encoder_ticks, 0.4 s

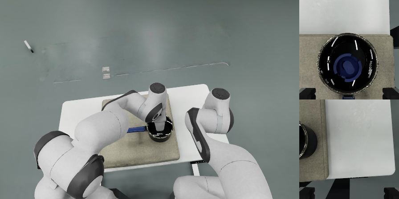R joints -5 -40 -7 -160 -6 119 36, 312 -321 301, -1 0 -100, 1 -100 0, 78. L joints -16 -1 -24 -132 -2 131 92, 389 -82 257, -1 -1 -100, -100 -6 1, 78. Camera -83 -38 1177, 54 0 -84, -4 -100 -2
1986,1588,1963,227,1984,3403,2462,78,1862,2034,1773,548,2029,3540,3099,78

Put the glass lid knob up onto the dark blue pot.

1986,1588,1963,227,1984,3403,2462,78,1862,2035,1773,553,2029,3538,3099,78
